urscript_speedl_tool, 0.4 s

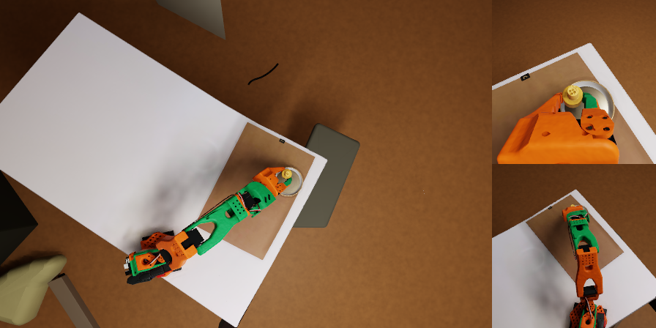R 97 837 29, 59 70 40, 56 0 -83, 23. Camera 883, 0 100 7, 100 0 0

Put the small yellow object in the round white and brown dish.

speedl(in_tool([0.003, 0.027, 0.008, -0.05, 0.01, 0.05]), a=5)
rq_move(236)
